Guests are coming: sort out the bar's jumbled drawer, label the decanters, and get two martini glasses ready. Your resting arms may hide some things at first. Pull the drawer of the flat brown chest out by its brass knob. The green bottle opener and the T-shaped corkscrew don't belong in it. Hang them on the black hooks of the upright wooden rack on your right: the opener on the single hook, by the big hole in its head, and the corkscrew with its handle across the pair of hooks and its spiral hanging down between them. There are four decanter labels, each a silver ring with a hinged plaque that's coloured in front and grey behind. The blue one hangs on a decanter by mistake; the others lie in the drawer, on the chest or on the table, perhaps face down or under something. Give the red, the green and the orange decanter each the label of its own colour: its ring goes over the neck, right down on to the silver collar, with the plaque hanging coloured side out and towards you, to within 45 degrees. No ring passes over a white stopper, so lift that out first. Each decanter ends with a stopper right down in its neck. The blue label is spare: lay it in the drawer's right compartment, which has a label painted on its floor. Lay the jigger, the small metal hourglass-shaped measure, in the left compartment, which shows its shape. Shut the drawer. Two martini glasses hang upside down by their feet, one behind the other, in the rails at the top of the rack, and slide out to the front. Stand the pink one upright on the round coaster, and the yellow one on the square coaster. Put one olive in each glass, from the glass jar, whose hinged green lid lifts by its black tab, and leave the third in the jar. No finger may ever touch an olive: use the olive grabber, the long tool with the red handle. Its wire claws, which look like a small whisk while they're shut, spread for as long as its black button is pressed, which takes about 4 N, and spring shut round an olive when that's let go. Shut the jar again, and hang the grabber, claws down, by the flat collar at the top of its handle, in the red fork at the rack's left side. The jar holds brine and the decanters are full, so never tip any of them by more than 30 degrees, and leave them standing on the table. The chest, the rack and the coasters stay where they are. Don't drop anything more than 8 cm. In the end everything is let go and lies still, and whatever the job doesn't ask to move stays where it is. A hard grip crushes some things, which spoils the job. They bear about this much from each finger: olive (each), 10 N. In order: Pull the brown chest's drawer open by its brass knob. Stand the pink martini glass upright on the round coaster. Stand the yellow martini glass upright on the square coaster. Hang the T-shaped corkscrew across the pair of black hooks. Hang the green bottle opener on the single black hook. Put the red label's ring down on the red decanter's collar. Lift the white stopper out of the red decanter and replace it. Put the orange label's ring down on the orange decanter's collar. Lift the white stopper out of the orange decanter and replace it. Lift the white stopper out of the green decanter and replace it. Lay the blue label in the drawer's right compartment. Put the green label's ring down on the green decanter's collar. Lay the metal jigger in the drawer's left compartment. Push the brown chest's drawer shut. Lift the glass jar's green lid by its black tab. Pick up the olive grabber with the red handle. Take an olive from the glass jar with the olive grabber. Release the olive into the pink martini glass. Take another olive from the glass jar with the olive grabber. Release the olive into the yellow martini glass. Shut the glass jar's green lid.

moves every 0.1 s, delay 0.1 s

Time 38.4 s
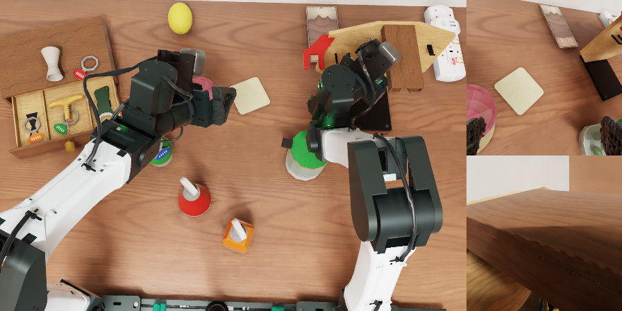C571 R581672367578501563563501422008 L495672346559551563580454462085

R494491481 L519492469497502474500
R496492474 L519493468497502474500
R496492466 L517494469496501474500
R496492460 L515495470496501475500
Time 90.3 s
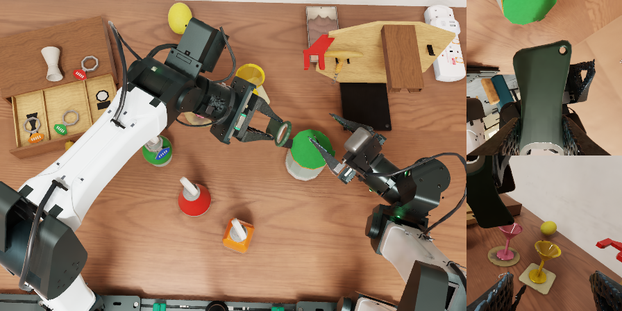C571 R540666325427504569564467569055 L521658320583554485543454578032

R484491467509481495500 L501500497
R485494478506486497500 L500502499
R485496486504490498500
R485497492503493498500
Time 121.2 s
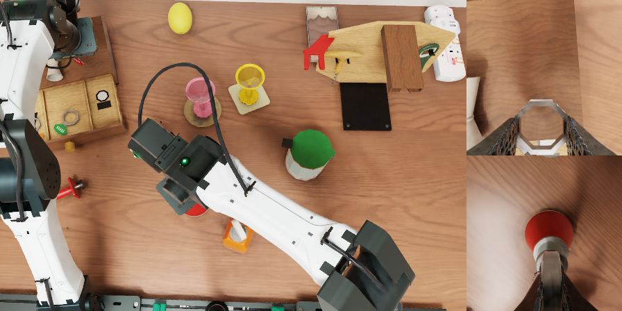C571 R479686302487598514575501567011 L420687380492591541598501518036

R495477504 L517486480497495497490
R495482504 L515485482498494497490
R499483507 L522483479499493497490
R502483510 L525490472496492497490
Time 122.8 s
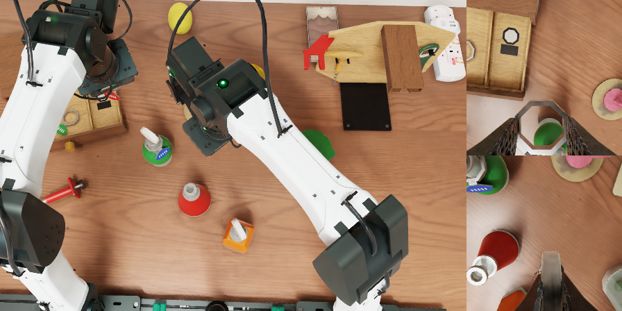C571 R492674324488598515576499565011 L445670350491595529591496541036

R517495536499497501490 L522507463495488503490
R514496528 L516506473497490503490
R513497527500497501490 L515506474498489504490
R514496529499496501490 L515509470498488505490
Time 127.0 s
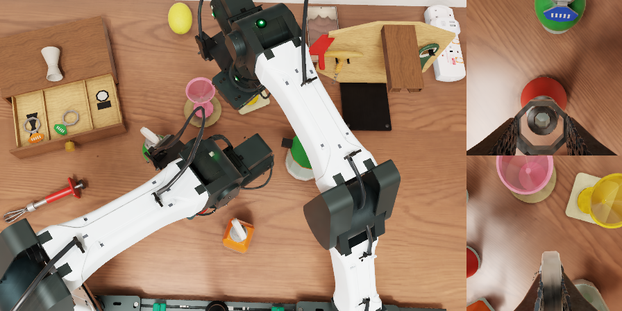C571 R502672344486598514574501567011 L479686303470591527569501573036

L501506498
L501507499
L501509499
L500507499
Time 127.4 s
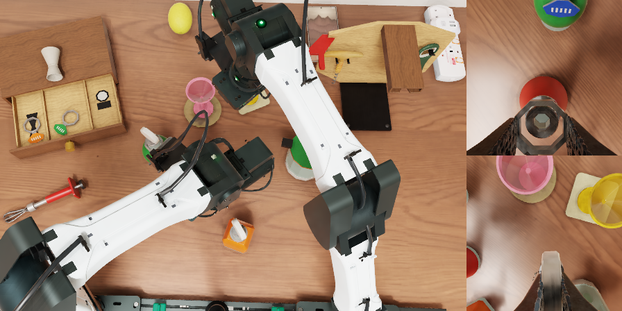C571 R502672344486598514574501567011 L480688303470591527569501573036

L500503499
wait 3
L501500499
L502501498
L502501498
hold
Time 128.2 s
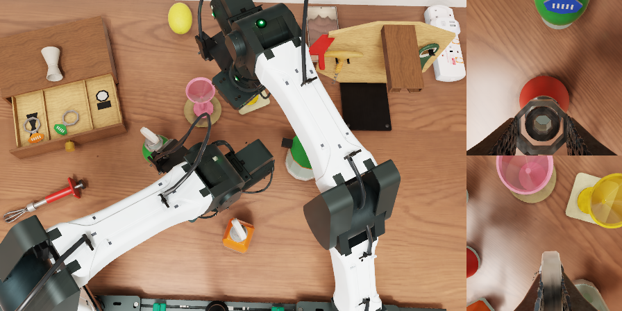C571 R502672344486598514574501567011 L480689303469591527569502573036

hold
hold
L500502499
L500503500
L500504500
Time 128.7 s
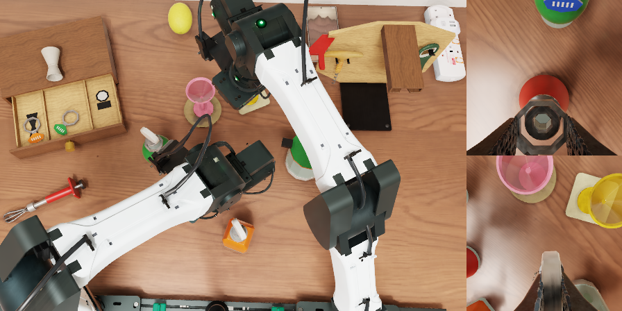C571 R502672344486598514574501567011 L480690302469591527569502573036

L500505500
L499506499
L499508499
L500506499
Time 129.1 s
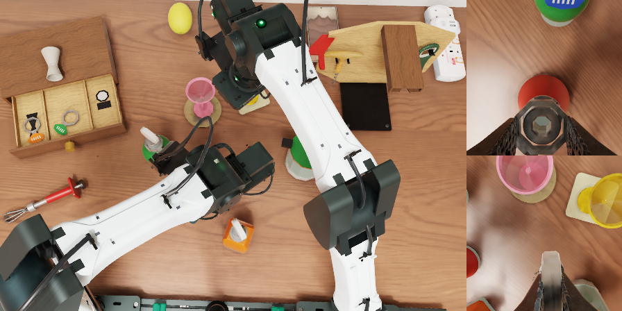C571 R502672344486598514574501567011 L480691302469591527569501573036

L500503500
hold
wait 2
L500503500
L500505500
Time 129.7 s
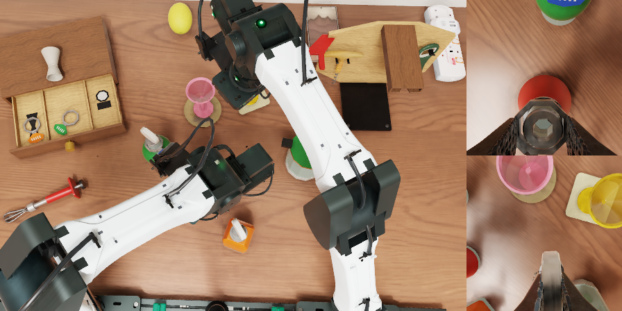C571 R502672344486598514574501567011 L480693302469591527569502573036

L499508499
L499510499
L499508499
L499506499
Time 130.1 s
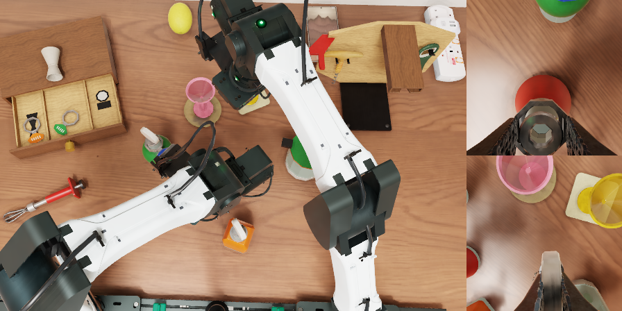C571 R502672344486598514574501567011 L480695303470591527569501573036

L500502499
hold
L500501500500500500517
L500500500500500500517
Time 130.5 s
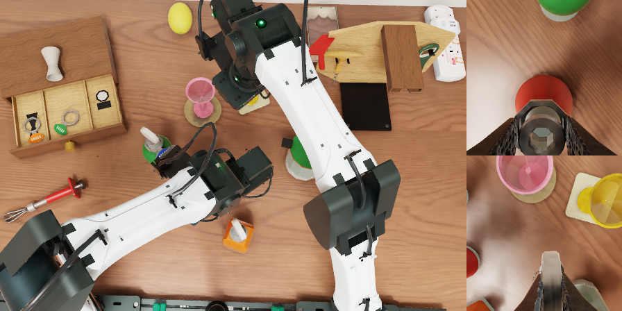C571 R502672344486598514574501567011 L480696302469591527569501573036

L500500500500500500515
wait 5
L500497501500499500500
L501494503
L502483505
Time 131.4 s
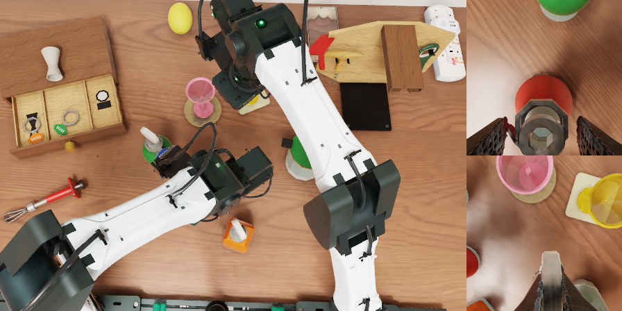C571 R502672344486598514574501567011 L480696302469591527569502573052

L503472507
L506461504502499496500
L505456499503499495500
R495500491 L497463485503499495500
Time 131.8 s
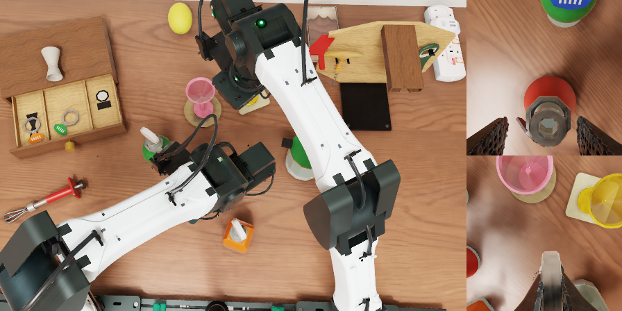C571 R502672344486598514574501567011 L479691301465591524568507573052

R490500483 L494469475505500493500
R489498475 L490475469504500493500
R485489467 L476484471502499496500
R484483464503500501490 L467491477501498497500
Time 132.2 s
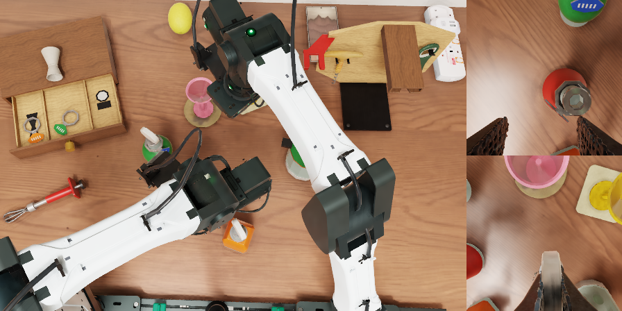C571 R499676340487599511574502567011 L476683294468591527569503572052

R484482462503501501490 L461493479501498497500
R490486473 L472492486501498497500
R491489473 L470493493
R490491470 L464496498
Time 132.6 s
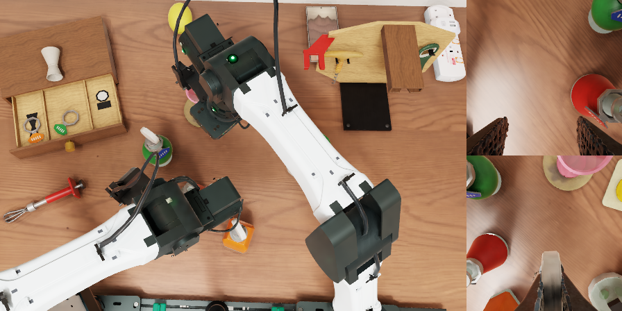C571 R493673330486598512573502568011 L466682287469591527569502573052

R487491463 L455497498
R490489472 L469496499
R491488473502502501490 L470497502501502498500
R491490472502503501490 L466499506500501498500
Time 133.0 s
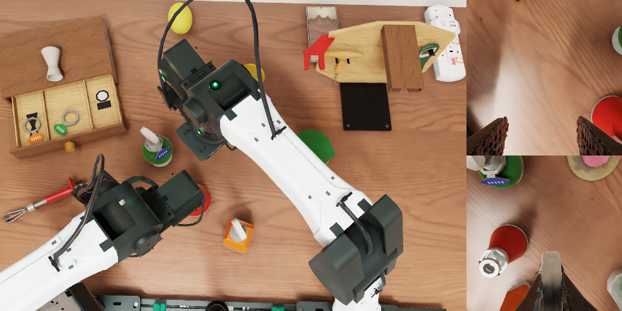C571 R488673320487598512573502568011 L454682287469592526566501575052

R488491465 L457499507
R491490472 L469497504500503499500
R493491475502502501490 L470499506498503499500
R494493477502502501490 L467500510498500497500
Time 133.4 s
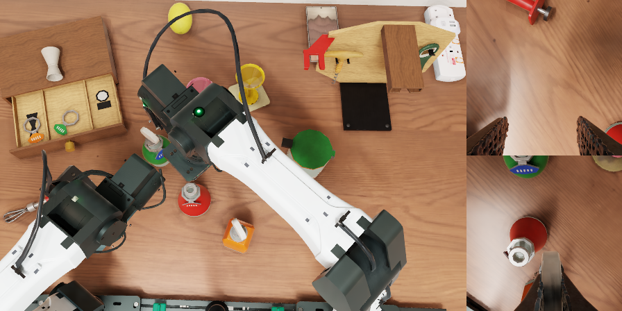C571 R484673312487598512573502568011 L443682289469592525563500578052

R491494472 L461501511497499497500
R494493478 L472500506498502497500
R498496486502502501490 L474501509498503497500
R502500493502503501490 L471501513498501496500
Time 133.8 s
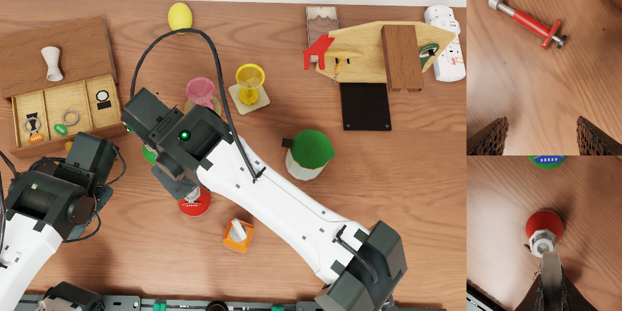C571 R480673304487598512573502569011 L431683293470593521557500582052

R503503494 L464501516497500497500
R503501494 L475501513497502497500
R503501495 L476498518499503497500
R503502496 L474495524501501496500
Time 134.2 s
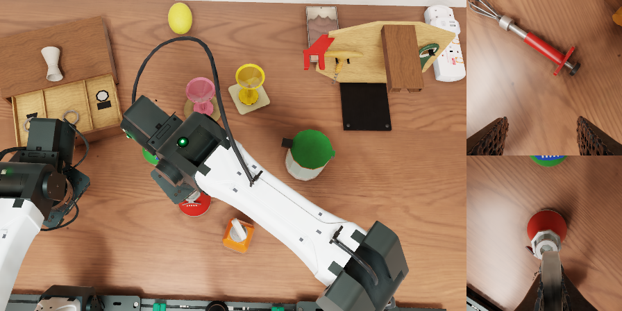C571 R479676303487598512575502567011 L420686297472595515552502585052

R504504496 L467494530502499496500
R504501496 L476492525502501497500
R504496496 L476492526503501498500
R503493496 L473492531503500498500
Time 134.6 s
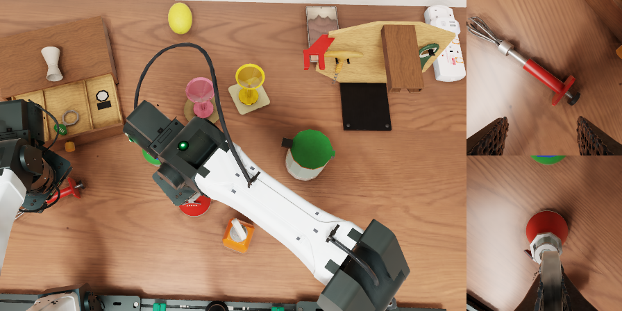C571 R479679303487598512575502566011 L411688303475596511549503587052

R503492496 L467493536503498497500
R503493496 L475492528503499498500
R503493497 L476492529504499498500
R502493498 L474491534504498498500
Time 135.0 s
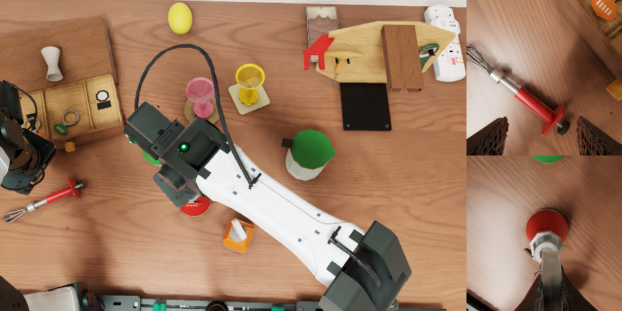C571 R480678303487598512575502567011 L403690311477597508545504589052

R501496499 L468493539504497498500
L475493530504498499500
L477493532504498499500
L476492537504498499500
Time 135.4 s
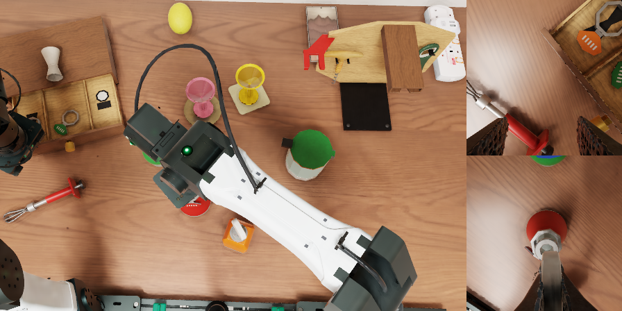C571 R480677303486598514575501567011 L397692320479598506542504591052

L473494543503497498500
L480495529502497498500
L484495531503498499500
L486494535504498499500
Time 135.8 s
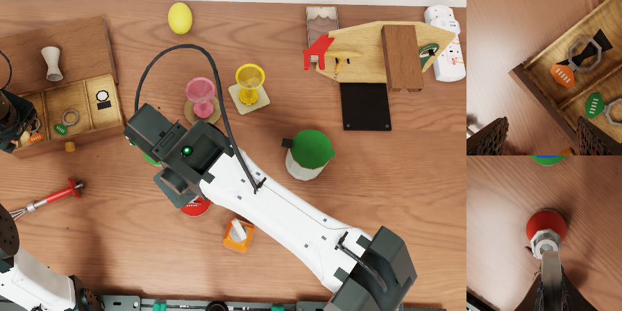C571 R480677303486598514575501567011 L391693331480598505540504592052

L486495539504498500500
L489496532503498499500
L491499524503498499500
L493499520504498500500
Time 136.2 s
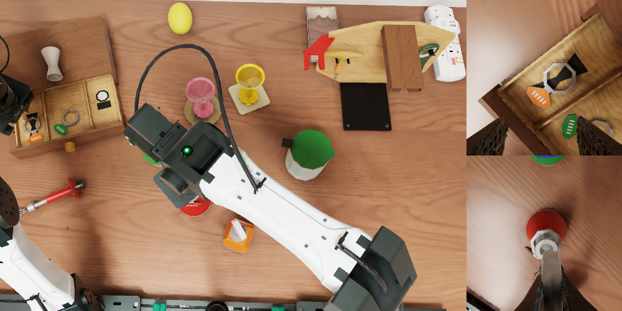C571 R480677303486598514575501567011 L387695341481598504539504592052

L494501516504498500500
L495499515504499500500
L496498514504499500500
L496498512505499500500
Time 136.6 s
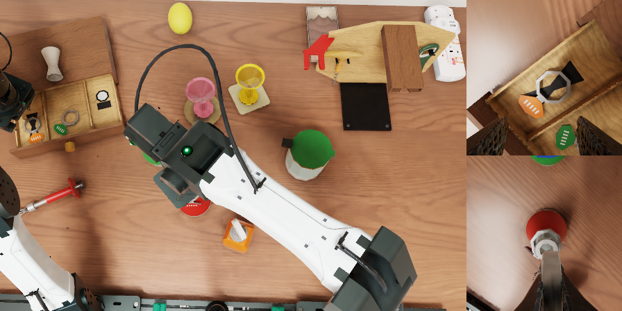C571 R480677303486598514575501567011 L386698343481598503538504593052

L497499511505499500500
L498501509504500500500
L499504505
L500504503
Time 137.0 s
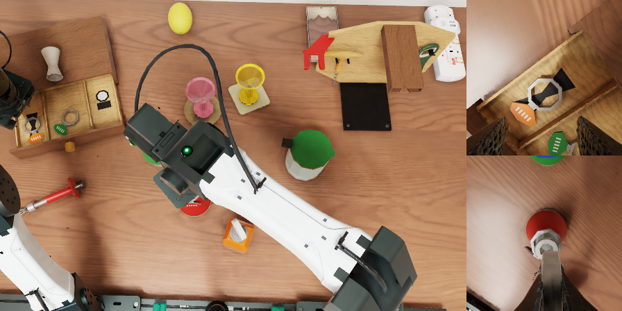C571 R480677303486598514575501567011 L385698345480598507537501593052

L501504501
L500503501
L500502501
L500502501
L500502501
L500502501
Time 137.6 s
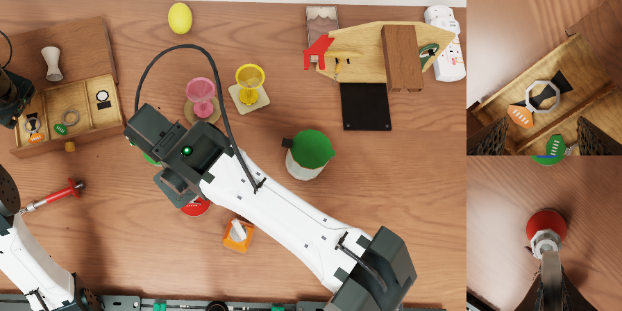C571 R480677303486598514575501567011 L385699346480598507537501593052

hold
hold
hold
hold
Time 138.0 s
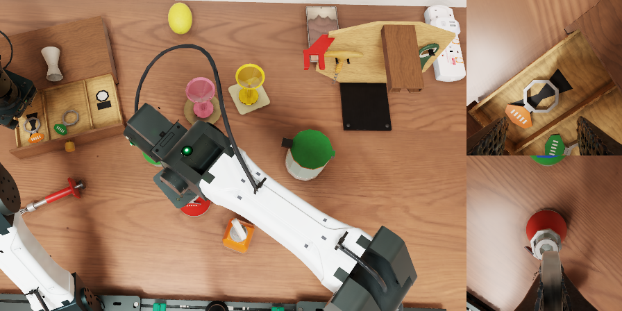C571 R480677303486598514575501567011 L386700346481598507537501593052

hold
R500505498 L499507499
R499509496 L499514499500502500500
R499512497 L501521496
R497509499 L501522496
R498507501 L501521497
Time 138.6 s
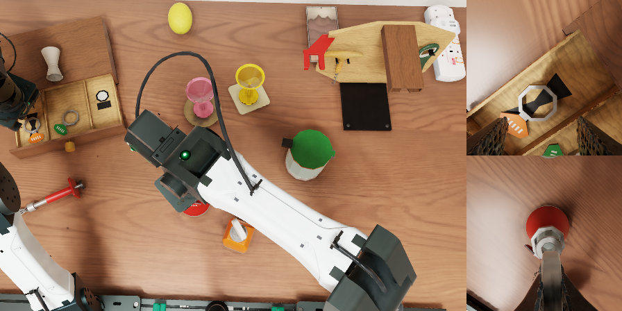C571 R480681301488598513574501567011 L386704346481598509538499593052

R498505501 L501516497
R498502501 L501513497
R498499501 L501510498
R498497502 L501510498
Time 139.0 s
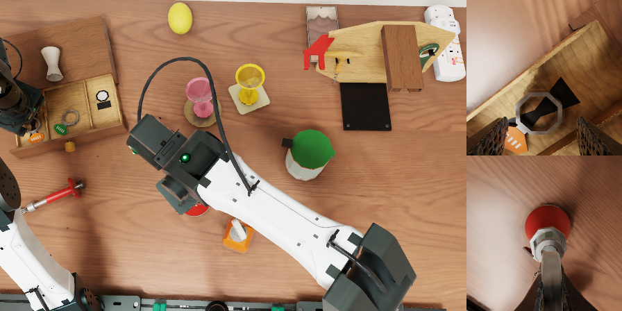C571 R480683301488598512574501567011 L386709346481598508538500592052

R497497502 L500510498
R499497501 L500510498
R499497501 L501509498
R500497500 L501507498
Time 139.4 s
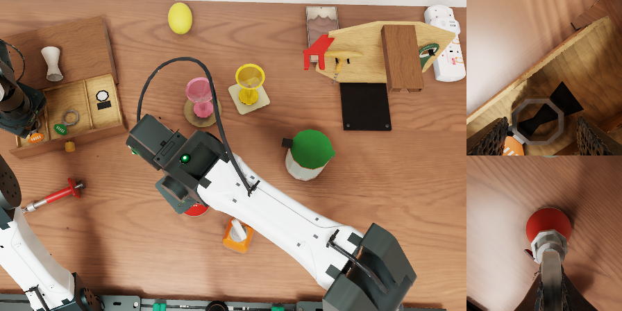C571 R480683301487598513575501567011 L386712346481598508538500592052

R500498500 L501504498
R499498500 L500502498
R500499500 L500502498
L500501498
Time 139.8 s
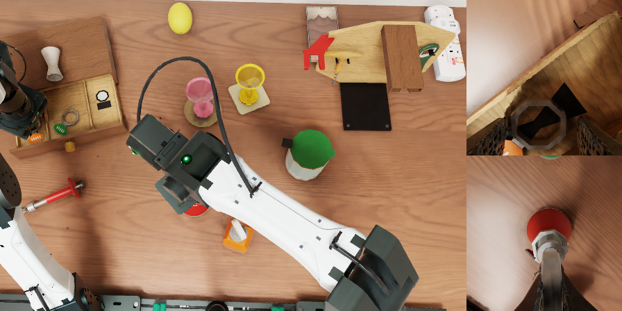C571 R480682301486598514575501567011 L386713346481598508538500592052

hold
hold
hold
hold
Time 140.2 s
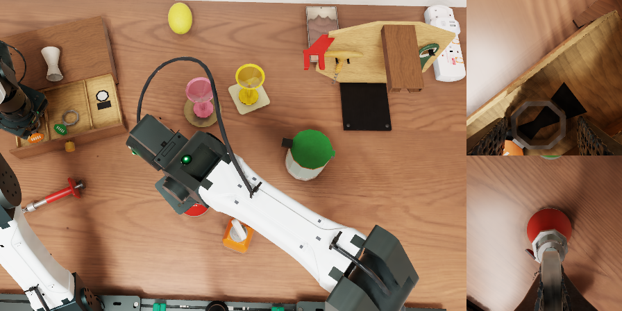C571 R480682301486598514575501567011 L386713346481598508539500592052

hold
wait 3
R500501501 L501501499500500500460
R500502501 L501501499499500500460
R500504501 L502501500500500499466
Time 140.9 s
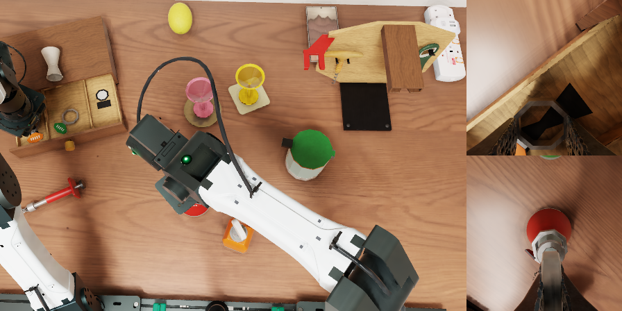C571 R480682301486598514575501567011 L385713346480598507539501592036

R500506501 L502501500500500499465
R500509500 L502501500500500499465
R501512500 L502501500
R502510499 L501498501
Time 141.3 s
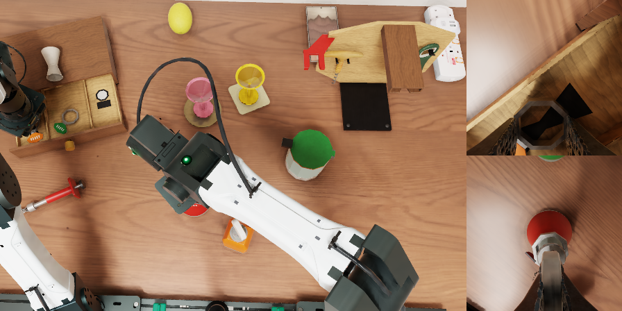C571 R479683302486598514575501567011 L385713346480598507539501592036

R502507499 L500496502
R501505500 L499489504501500499490
R501505500 L498481507
R501505499 L498474508
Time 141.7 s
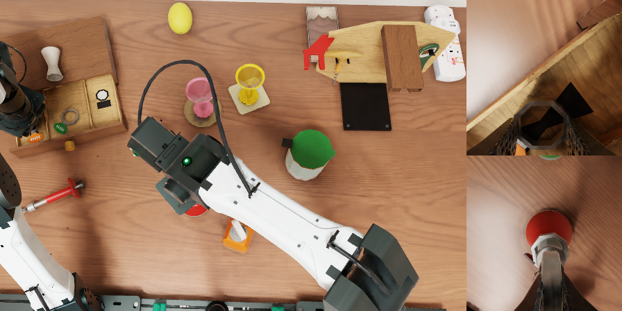C571 R480684301486598514575501567011 L386713345481598506539502592036

R501504499 L496469513505500501490
R501503499 L494467516506500502490
R501502499 L494467515506500502490
R501502499 L494467515507500503490
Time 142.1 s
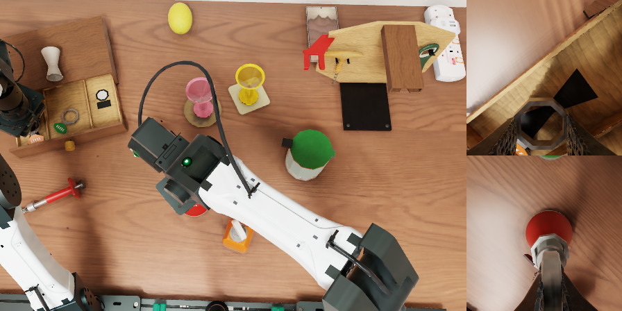C571 R480685302486598514575501567011 L387710344483598503540505592036

R501502499 L494469515507500503490
R501502499 L494469514507500503490
L494466515508499503490
L494465515508499503490
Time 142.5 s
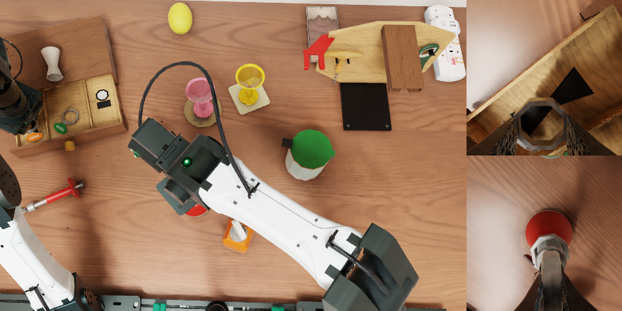C571 R480685301486598514575501567011 L386708344483599502540505592036

L494466514508499503490
L494467515508499503490
L494469514508499503490
L494470514508499503490
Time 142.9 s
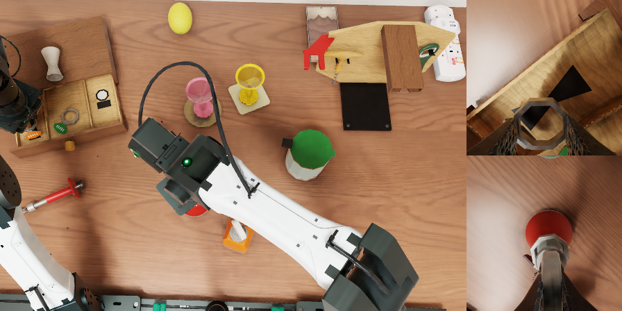C571 R480685301486598514575501567011 L387707344483599502540505592036

L494472514508499503490
L494472514508499503490
L494472514508499503490
L495476511507499503490
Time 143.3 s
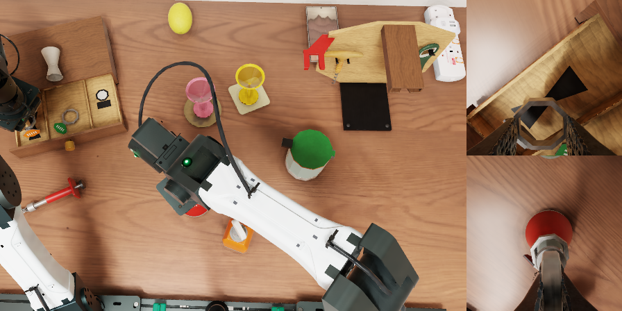C571 R480685301486598514575501567011 L386705345483598503540504592036

L497482506505500502490
L498488503503500501490
L499495501
hold
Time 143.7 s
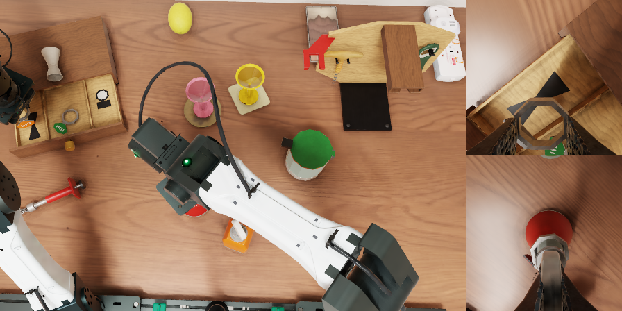C571 R480685301486598514575501567011 L385700347481598508540500592036

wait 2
R500503500
R500506500
R500506500
R499505501
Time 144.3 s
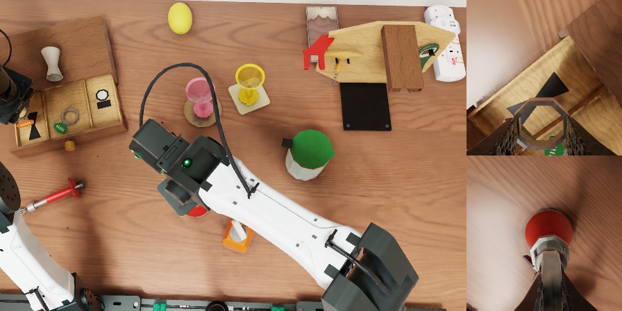C571 R480686301487598514575501567011 L385699347481598508540500592036

R498503502
R498502502
R498501502500500500523
R498501502500500500523
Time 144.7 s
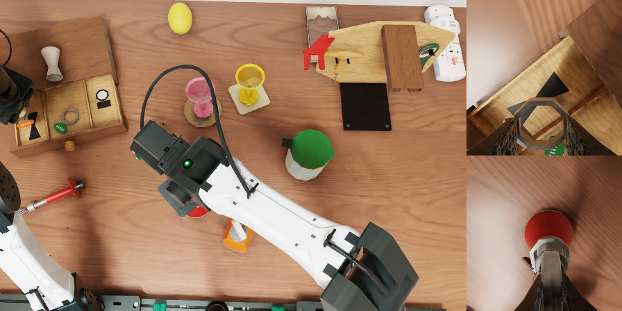C571 R480687301487598514575501567013 L385699347481598508540500592036

R497501502501500500517
R497501502
R498501502
R498500502
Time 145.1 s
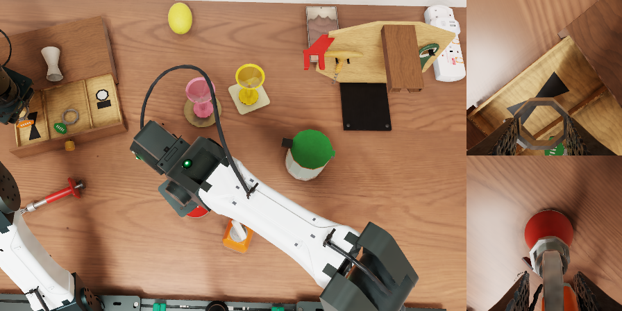C571 R480687301487598513575501567032 L385699347481598508540500592036

R498489502
R498478501
R500465500
R500455500503501503500
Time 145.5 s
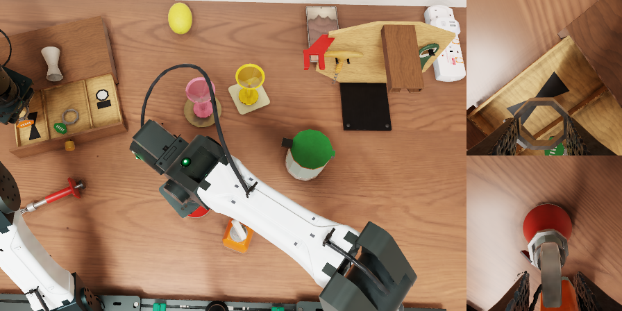C571 R482685300490599512575500567032 L385699347481598508540500592036

R510461492503504504500
R519466485504507505500
R523471482504508504500
R529477478503509502500
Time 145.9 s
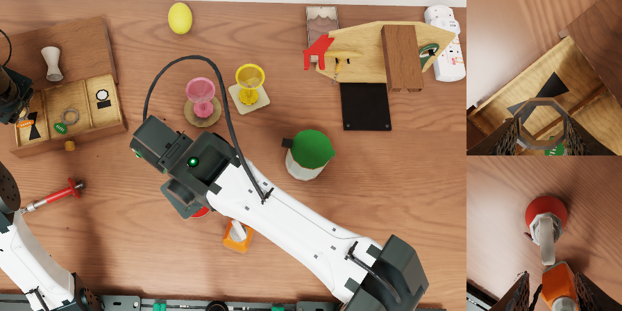C571 R484678298489599512576501565032 L385699347481598508540500592036

R533484476502510501500
R534488475501510501500
R533487477502510502500
R529489480502509502500
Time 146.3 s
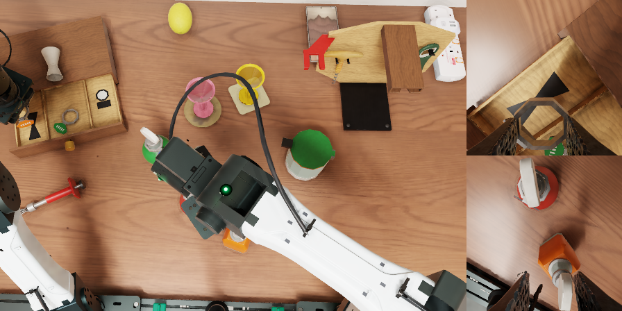C571 R494673289489598514582501557032 L385699347481598508540500592036

R526491483502508501500
R521493487502507500500
R515500491502505500500
R511505494502504500500
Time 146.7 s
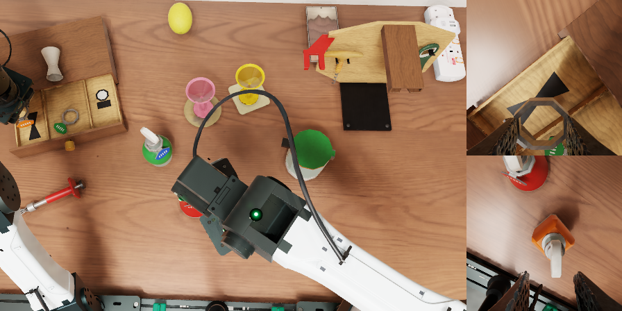C571 R501671283490598515586501551032 L385699347481598508540500592036

R508506496502503500500
R505504499502502501500
R503503500502501502500
R503503500502501502500
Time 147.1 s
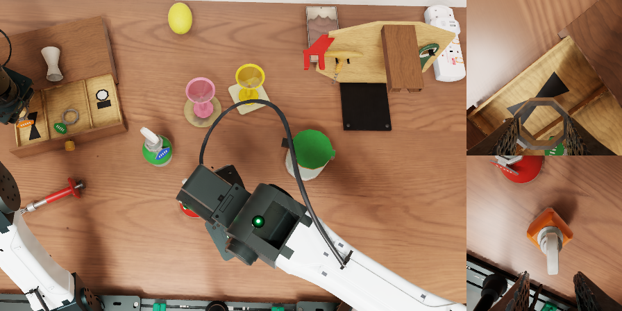C571 R503674282492599514587500549032 L385699347481598508540500592036

R503504500502501502500
R503502500502501502500
R503499500
R503497500502501502500
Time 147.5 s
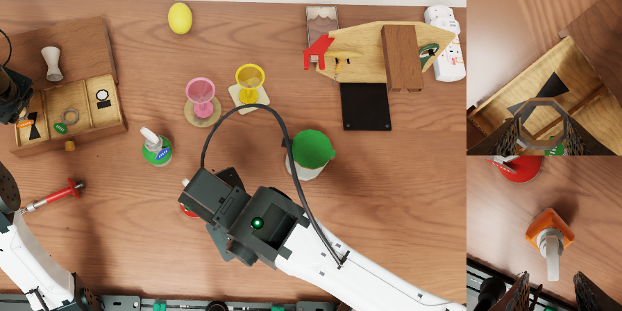C571 R503677282492599514587500549032 L385699347481598508540500592036

R502495501503501502500
R502495501502501502500
R502495501502501502500
R502495501502500502500
